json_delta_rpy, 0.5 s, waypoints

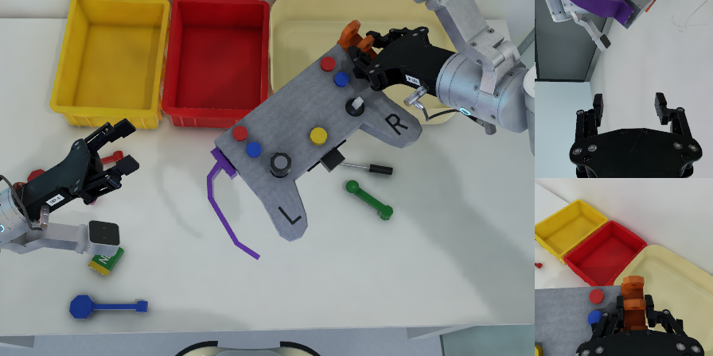R 545 -131 327, 65 51 -56, 66 -75 10, 24. L 413 158 301, 39 -85 36, 88 23 -40, 59. Camera 162 5 857, 37 -3 -93, 2 -100 3

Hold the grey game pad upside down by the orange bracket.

{"right": {"position": {"x": -19.5, "y": 9.9, "z": -7.2}, "rotation": {"roll": -21.6, "pitch": -15.1, "yaw": 24.4}, "grip": 0.00}, "left": {"position": {"x": -4.6, "y": 27.5, "z": 11.3}, "rotation": {"roll": -0.2, "pitch": 30.6, "yaw": -10.8}, "grip": 0.86}}
